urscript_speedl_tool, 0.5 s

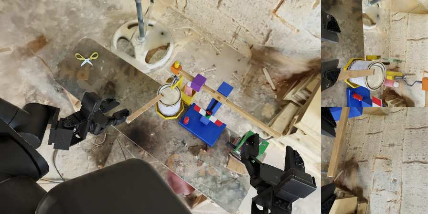R 325 600 135, 37 33 87, 92 0 -39, 82. L -151 749 286, 50 64 58, 76 0 -65, 32. Camera 995, 0 93 36, 100 0 0

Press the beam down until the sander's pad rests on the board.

speedl(in_tool([0.000, 0.000, 0.030, 0.00, -0.02, 0.00]), a=5) # right
rq_move(139) # right
speedl(in_tool([0.000, 0.000, 0.000, 0.00, 0.00, 0.00]), a=5) # left
rq_move(156) # left
